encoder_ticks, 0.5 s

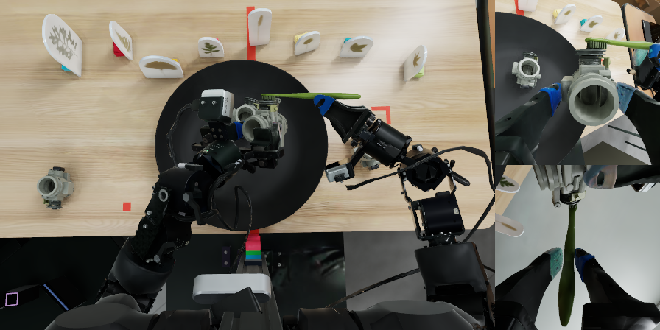R joints -2 38 -9 86 -69 -29 43, 319 -113 260, 59 81 1, -33 23 92, 13. L joints -5 -11 28 121 -36 33 64, 282 -20 235, 56 -53 -63, -17 -82 54, 59. Camera 146 1 850, 12 1 -99, -2 -100 -1
2026,2485,1947,3028,1265,1715,2537,13,1992,1924,2370,3424,1640,2427,2773,59

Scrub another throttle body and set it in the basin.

2010,2513,1968,3038,1294,1716,2552,0,1992,1924,2370,3424,1640,2427,2773,18
